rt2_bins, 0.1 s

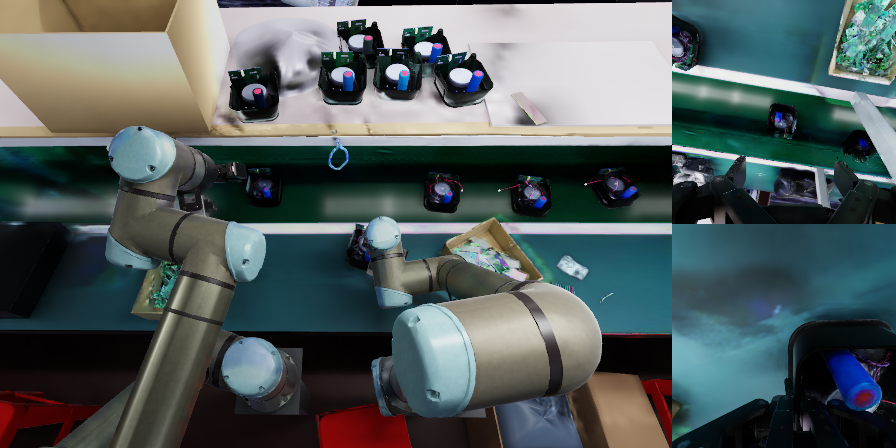R 352 -83 55, 32 -11 -94, 33 94 0, 4. L 354 312 402, 51 1 -86, -13 99 -6, 88. Camera -126 37 1038, 50 2 -86, 2 -100 -2

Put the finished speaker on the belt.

0 132 129 128 128 128 132 255 127 130 126 127 128 130 0
